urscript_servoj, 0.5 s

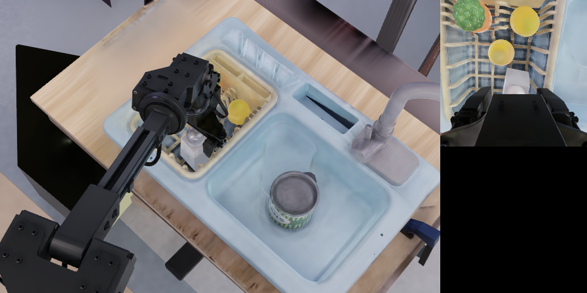R joints 19 -1 19 1 70 17, 276 101 108, 2 1 -100, 3 -100 -1, 50. Camera 19 -166 824, 33 28 -90, 65 -76 0
servoj([0.3339, -0.0117, 0.3294, 0.0147, 1.2200, 0.3010])
rq_move(0)

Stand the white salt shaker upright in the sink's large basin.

servoj([0.3337, -0.0077, 0.3217, 0.0132, 1.2256, 0.2992])
rq_move(255)
